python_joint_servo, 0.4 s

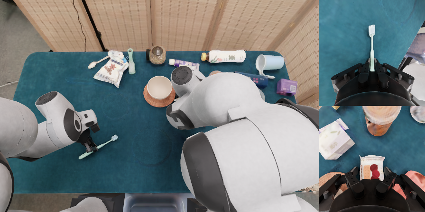R joints 34 30 -19 -130 -22 164 41, 543 -130 19, 19 -21 -96, -73 -68 0, 85. L joints -10 6 20 -162 -19 146 39, 268 285 28, -31 -21 -93, -76 -53 37, 10. Camera 161 -11 861, 36 2 -93, 7 -100 0
right.servo_j([0.595, 0.521, -0.327, -2.266, -0.390, 2.867, 0.718])
right.gripper.move(0.085)
left.servo_j([-0.166, 0.110, 0.342, -2.821, -0.337, 2.544, 0.674])
left.gripper.move(0.010)

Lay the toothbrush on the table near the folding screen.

right.servo_j([0.598, 0.521, -0.329, -2.266, -0.387, 2.867, 0.718])
right.gripper.move(0.045)
left.servo_j([-0.165, 0.110, 0.340, -2.821, -0.337, 2.544, 0.674])
left.gripper.move(0.024)
